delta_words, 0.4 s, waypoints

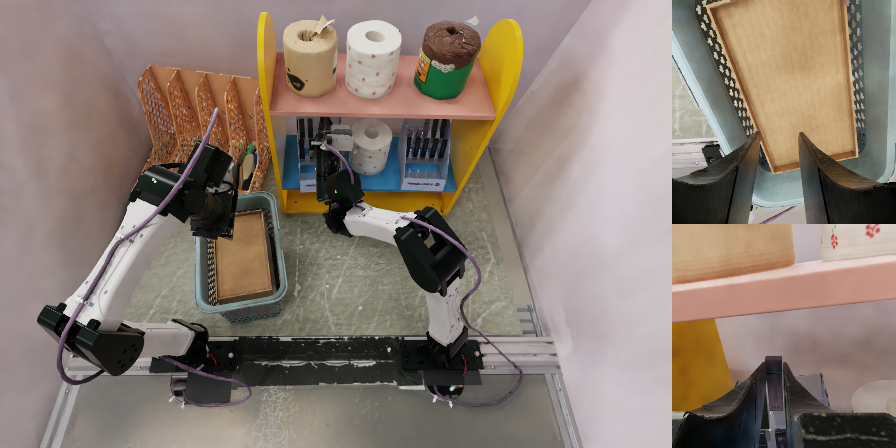R -6 615 648, -3 -46 89, 99 13 10, 13. L -226 705 389, 4 92 38, 100 -2 -7, 30. Camera 951, 3 86 51, 100 -3 0

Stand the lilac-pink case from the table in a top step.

R left 7 down 23 away 21 tipnear 1 cw 1 tipright 1 close 13
